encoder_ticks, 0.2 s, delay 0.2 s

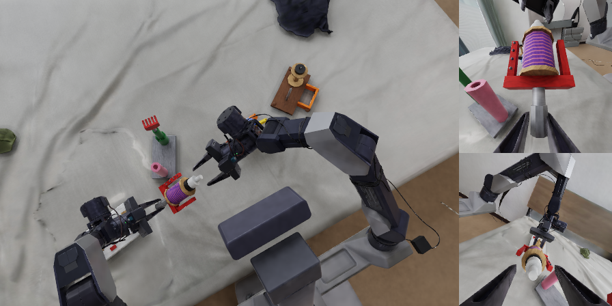R joints 36 114 -86 8 39 -81, 362 31 239, -5 88 -47, 88 26 40, 55. L joints 1 114 -64 6 -55 87, 364 197 122, 6 -81 -58, -100 -3 -7, 21. Camera 222 29 1070, 19 -11 -98, -50 -87 0
2452,3350,1065,2143,2491,1125,55,2054,3346,1322,2117,1425,3037,21

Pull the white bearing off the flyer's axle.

2460,3386,1063,2102,2490,1137,55,2055,3346,1322,2117,1424,3037,0
